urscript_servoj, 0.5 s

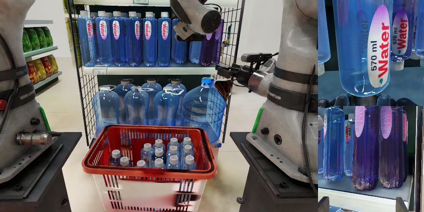R joints 75 -66 -132 -157 99 128 149, 442 -311 558, 91 39 11, 39 -92 0, 89. L joints -19 35 -42 -111 129 88 46, 590 -135 770, 99 13 10, -13 99 1, 30. Camera -424 -1 735, 92 -3 -39, -3 -100 1
servoj([1.3124, -1.1547, -2.3053, -2.7417, 1.7248, 2.2345, 2.5965]) # right
rq_move(0) # right
servoj([-0.3311, 0.6191, -0.7403, -1.9420, 2.2481, 1.5333, 0.8037]) # left
rq_move(169) # left

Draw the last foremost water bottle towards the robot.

servoj([-0.3602, 0.5772, -0.7647, -2.0300, 2.2015, 1.4445, 0.7564]) # left
rq_move(255) # left
